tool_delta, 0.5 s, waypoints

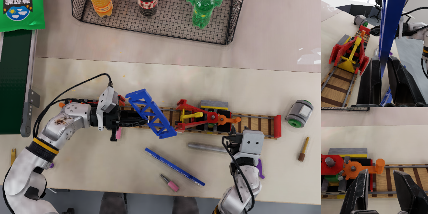R 216 766 146, 7 50 87, 100 2 -10, 29. L -41 694 156, 100 9 -2, 1 -43 -90, 8. Camera 850, 0 97 26, 100 0 0

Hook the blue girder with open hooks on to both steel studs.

R500500500500500500501 L495500502499500500492
